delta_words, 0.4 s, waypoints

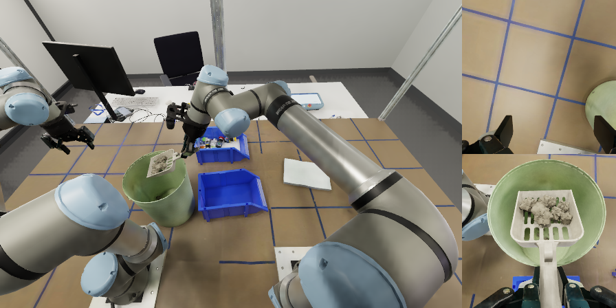R -184 505 443, -44 90 -7, -12 2 99, 21. L -616 538 495, 0 100 0, 97 0 26, 88. Camera 917, -2 76 65, 100 3 0

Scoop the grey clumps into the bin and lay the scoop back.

R left 5 up 2 near 1 tipaway 1 close 21 L right 0
